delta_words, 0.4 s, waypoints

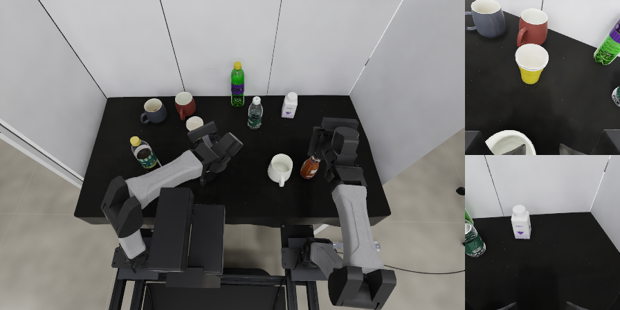R 290 729 433, 8 49 87, 100 1 -9, 58. L -87 805 451, -24 60 77, 91 -14 40, 41. Camera 934, -2 88 48, 100 2 0

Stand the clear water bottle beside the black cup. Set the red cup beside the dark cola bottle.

R left 32 down 8 away 26 tipnear 3 ccw 6 close 1 L left 37 up 2 away 60 tipnear 2 cw 10 tipleft 2 close 1
